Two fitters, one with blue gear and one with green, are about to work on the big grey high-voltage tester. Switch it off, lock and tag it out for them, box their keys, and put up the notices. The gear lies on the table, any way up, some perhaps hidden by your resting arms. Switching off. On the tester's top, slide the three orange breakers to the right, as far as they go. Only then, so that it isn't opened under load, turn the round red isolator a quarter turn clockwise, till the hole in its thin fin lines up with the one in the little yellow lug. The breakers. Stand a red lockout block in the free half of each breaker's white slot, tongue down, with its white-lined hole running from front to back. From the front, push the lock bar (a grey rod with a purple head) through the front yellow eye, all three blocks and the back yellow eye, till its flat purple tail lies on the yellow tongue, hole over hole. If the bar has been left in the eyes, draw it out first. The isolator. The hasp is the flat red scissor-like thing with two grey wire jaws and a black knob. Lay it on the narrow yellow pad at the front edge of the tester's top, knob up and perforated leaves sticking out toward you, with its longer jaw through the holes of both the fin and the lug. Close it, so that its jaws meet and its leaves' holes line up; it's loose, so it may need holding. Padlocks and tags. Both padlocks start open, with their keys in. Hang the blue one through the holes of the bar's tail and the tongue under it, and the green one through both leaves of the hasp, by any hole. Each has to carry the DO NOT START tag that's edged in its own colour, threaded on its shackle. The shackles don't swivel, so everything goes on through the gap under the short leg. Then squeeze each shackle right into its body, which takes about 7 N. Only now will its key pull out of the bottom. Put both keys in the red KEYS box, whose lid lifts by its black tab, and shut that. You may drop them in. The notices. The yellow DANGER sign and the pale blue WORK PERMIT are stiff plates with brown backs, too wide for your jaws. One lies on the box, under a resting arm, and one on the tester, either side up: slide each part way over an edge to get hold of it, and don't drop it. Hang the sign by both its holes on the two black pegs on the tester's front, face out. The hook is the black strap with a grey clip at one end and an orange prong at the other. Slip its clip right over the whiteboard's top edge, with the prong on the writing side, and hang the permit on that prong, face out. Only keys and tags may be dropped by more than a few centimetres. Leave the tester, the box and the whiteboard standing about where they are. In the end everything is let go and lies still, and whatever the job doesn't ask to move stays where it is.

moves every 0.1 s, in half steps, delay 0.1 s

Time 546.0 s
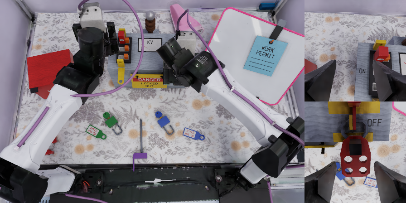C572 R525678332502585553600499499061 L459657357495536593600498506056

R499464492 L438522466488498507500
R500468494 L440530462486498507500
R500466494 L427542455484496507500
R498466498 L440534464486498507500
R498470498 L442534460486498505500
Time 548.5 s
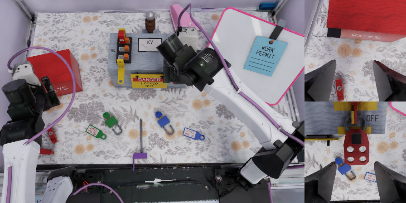C572 R524672330501584554600500499061 L406684313470564571593505535056

L494556433485498491500
L491568419481496489500
L494556435485496489500
L500558438485498487500
L506566436485498487500
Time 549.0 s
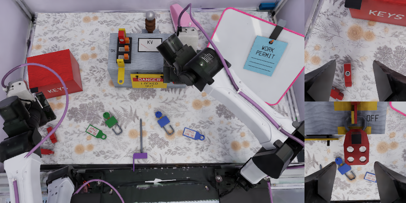C572 R524672330501584554600500499061 L403691302468568566591504541056

L505574426483496485500
L508562438485498487500
L511560455487500487500
L514560469489502487500
L512562471489502487500
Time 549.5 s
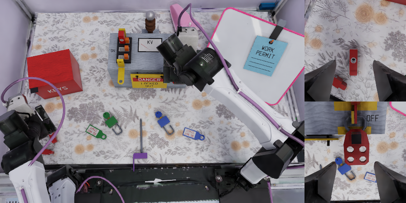C572 R524672330501584554600500499061 L402699293468573560589501546056

L510552477493502490500
L505538484496502494500
L506528492498504496500
L504524500498506496500
L504524506500506498500
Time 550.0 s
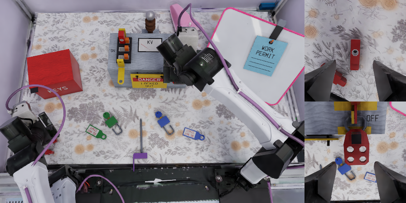C572 R524672330501584554600500499061 L402707288470577556588499548056

L502526506
L504530506
L503528508
L503522508
L504518504
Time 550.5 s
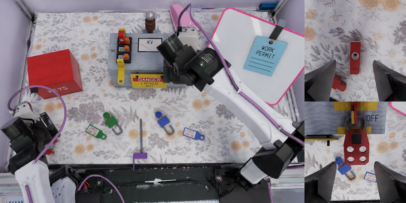C572 R524672330501584554600500499061 L402710289470577556588499548056

L504512502
L506512500
L508514499498504496500
L508514499496504496500
L508512499496504496500
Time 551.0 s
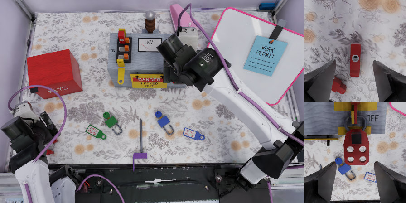C572 R524672330501584554600500499061 L401711290470577557588499548056

L506508500
L504504500
hold
hold
hold
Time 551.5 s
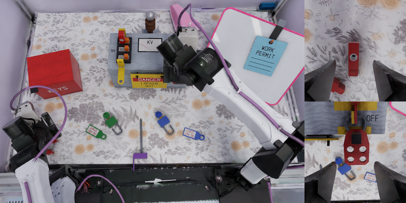C572 R524672330501584554600500499061 L402712290472578556589499546056

hold
L496512506
L491526511500502500500
L489536515
L487532517502504502500
L487520519506504504500
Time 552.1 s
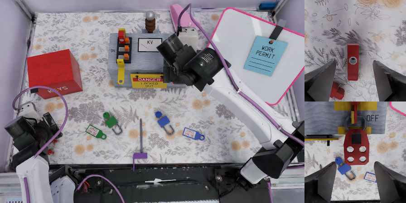C572 R524672330501584554600500499061 L402718290474580554589498545056

L485508521508502505500
L485506519508500505500
L489508515
L491512511
L491512511
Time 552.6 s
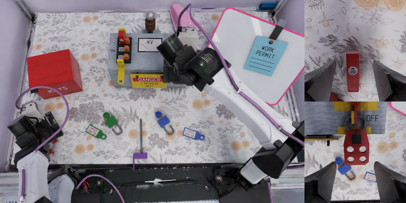C572 R524672330501584554600500499061 L401720293474579556590498544056

L491512509
L494506508
L496500506
L496498504
hold
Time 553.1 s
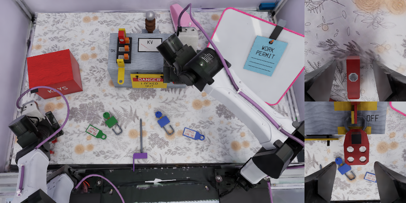C572 R524672330501584554600500499061 L400722294473578557590498544056

hold
hold
hold
hold
L500500500500500500460
L500500500500500500460
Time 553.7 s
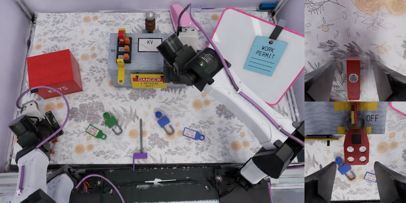C572 R524672330501584554600500499061 L400722294473578557590499544046

L500500500500500500463
L500500500500500500490
L500500500500500500491
L500500500500500500491
L500484500
L500466500
L500440500
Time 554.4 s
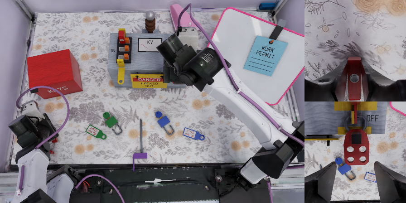C572 R524672330501584554600500499061 L400722294473578557590498544018

L498416502
L496424506500488498490
L500450500494476494490
L507486490489462489490
L507498488487450489490
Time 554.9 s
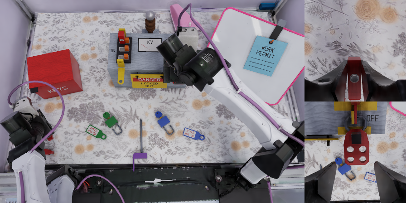C572 R524672330501584554600500499061 L400713294472578555587497549018

L498496494490442493490
L488488497494434500490
L482482503500432506490
L480480503503430510490
L478478505507432512490
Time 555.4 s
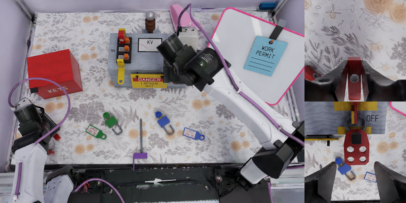C572 R524672330501584554600500499061 L403716293461583540570498572018

L476478506509434517490
L476482506509450515490
L478488505507464512490
L478490505507476510490
L480494505505484510490
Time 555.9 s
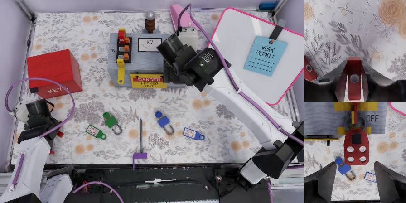C572 R524672330501584554600500499061 L402716294450581531552499586018

L484500505503488510490
L486500501501490510490
L488500497501492508490
L490496497499494508490
L490494497499494508490
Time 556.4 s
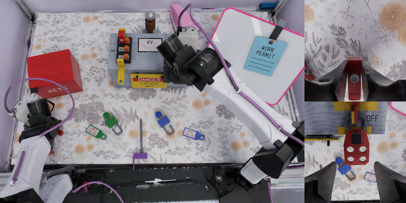C572 R524672330501584554600500499061 L401717295448580531549498587018

L490494497499494508490
L490494495499494508490
L490494495500494506490
L492496495500496504490
L496496498
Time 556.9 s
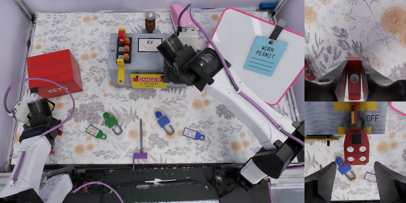C572 R524672330501584554600500499061 L400717294445578530547499588018

hold
hold
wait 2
L502508500
L502516500
L502520500
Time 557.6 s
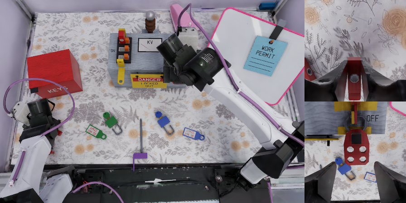C572 R524672330501584554600500499061 L400717294445578529546500589018

L502522500
L500522502
L500522502
L500524502
L500522502
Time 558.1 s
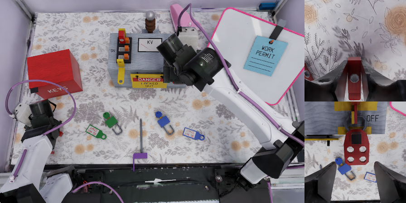C572 R524672330501584554600500499061 L400720294445578529546500589018

L500516502
L500510504
L500506502
L500506500
L502508500
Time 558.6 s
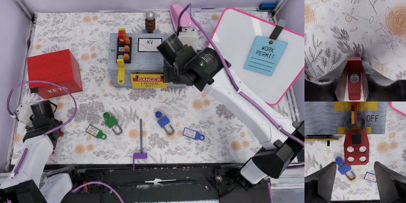C572 R524672330501584554600500499061 L400721294445578530546499589018

L502508500
L502508498
L500504498
hold
hold
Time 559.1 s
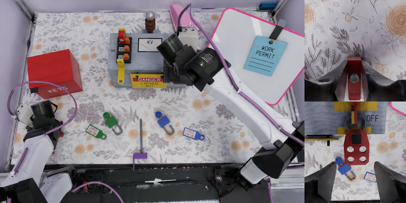C572 R524672330501584554600500499061 L400722294445578530546499589018

hold
L502502500500502498517
L502502500500502498517
L502502500500502498515
hold
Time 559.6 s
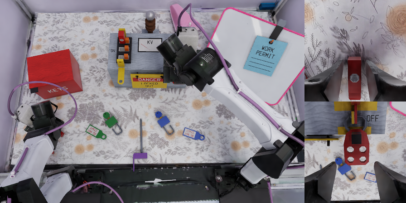C572 R524672330501584554600500499061 L400722294445578530546499589034

hold
hold
hold
L504484496
L510468495
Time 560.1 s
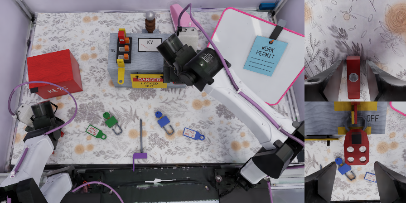C572 R524672330501584554600500499061 L400722294446578530547499588034

L519446489498500500522
L523430489498498500522
L517432491488498493516
L507448484477494486500
L498470476463492478500
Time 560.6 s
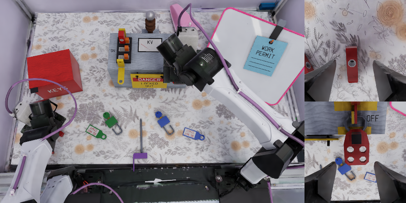C572 R524672330501584554600500499061 L403713294448580530549499587056

L498484474456492469500
L498490474456494463500
L502488476458498461500
L503486478461498457500
L507482478463500456500
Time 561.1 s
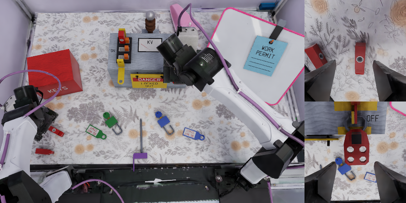C572 R524672330501584554600500499061 L400711292463593507544511589056

L507482482465498452500
L507480482469498450500
L509480483471496448500
L509478483473496446500
L511476489478496444500
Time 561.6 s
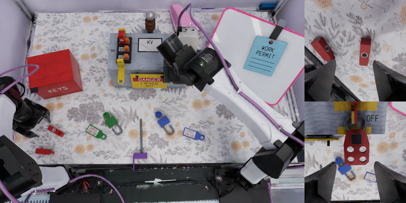C572 R524672330501584554600500499061 L397710292486599492543513589056

L510474495481494445500
L516478505488498443500
L521480511492500441500
L529490512495504448500
L536494508499504456500
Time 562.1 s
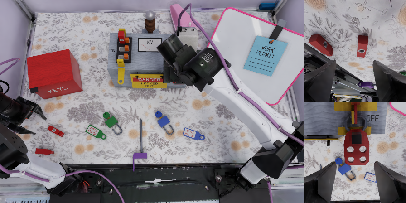C572 R524672330501584554600500499061 L394710295517597485544506590056

L538496504498504464500
L532494502500502474500
L524498500497502482500
L518500497497500488500
L516504495497500490500
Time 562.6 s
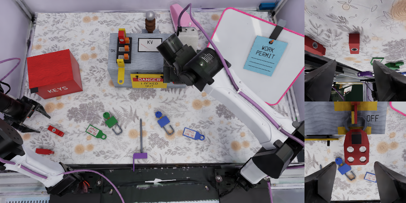C572 R524672330501584554600500499061 L397712296528595486546500589056

L516506495497500490500
L519506491495500490500
L519502489495500490500
L519498489493500490500
L519496489493500490500
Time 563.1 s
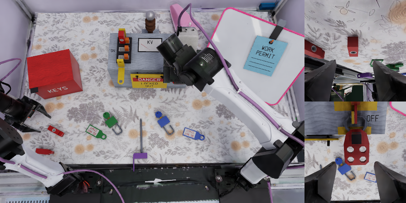C572 R524672330501584554600500499061 L397713296527595487546499589056

L519496489493498490500
L519496489493498490500
L519494489495498490500
L517494489495500492500
L512494493496500494500
L508496495
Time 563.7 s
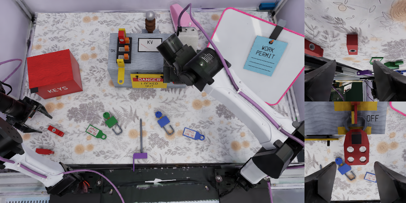C572 R524672330501584554600500499061 L399713295531594485546499589056

L504498496
hold
hold
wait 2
L500516498
L502530494500498502500
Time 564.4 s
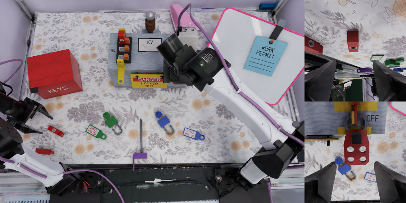C572 R524672330501584554600500499061 L400713295533593484545499589056

L504542494
L500544502
L494538508504498504500
L491532511506498506500
L491528511506498506500
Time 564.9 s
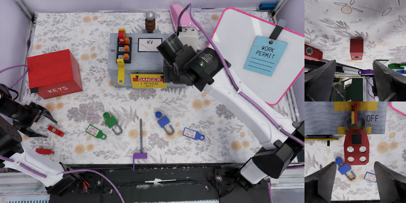C572 R524672330501584554600500499061 L402719292534592482545500589056

L493524512506498504500
L493524512504498504500
L493524510504498504500
L495524510504498504500
L494518508504498504500
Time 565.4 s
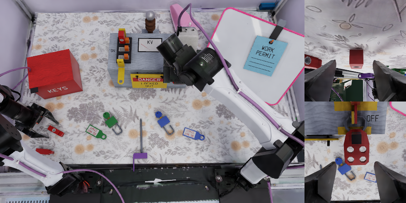C572 R524672330501584554600500499061 L402722292534592483545500589056

L491512511504498504500
L491508511504498504500
L493506510504498504500
L491504509504498504500
L491504509504498504500
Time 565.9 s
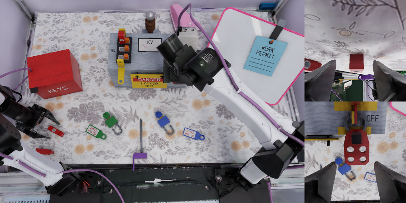C572 R524672330501584554600500499061 L402724292534593483545500589056

L494504508504498504500
L495502508
L498502504
L498500502
hold
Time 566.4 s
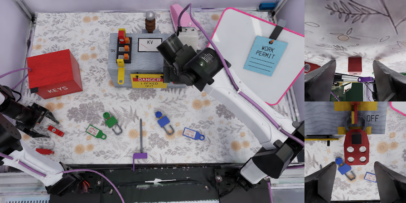C572 R524672330501584554600500499061 L401724293533593485545499589056

hold
hold
L502498500500498500460
L502498500500498500460
L500498500500500500463
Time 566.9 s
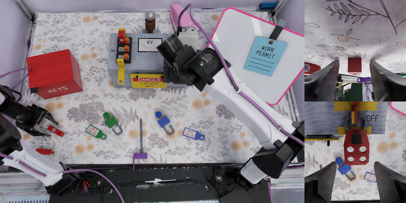C572 R524672330501584554600500499061 L401724293533593485545499589018

L500498500500500500490
L500498500500500500491
L500498500500500500491
L500480500
L500462500
L500438498
L498414502
